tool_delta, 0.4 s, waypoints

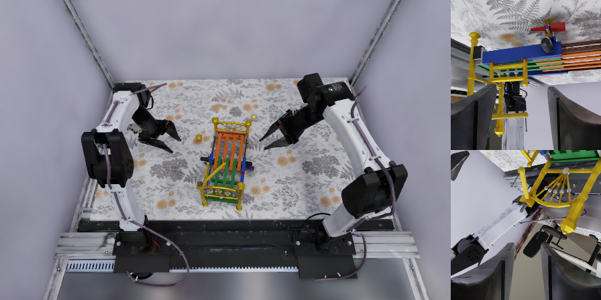R 112 674 424, -66 75 -3, 56 47 -68, 26. L -205 802 497, 39 91 -17, 44 -2 90, 49. Camera 949, -2 86 51, 100 2 0

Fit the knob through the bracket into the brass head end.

R500500500500500500501 L525636576507549519501
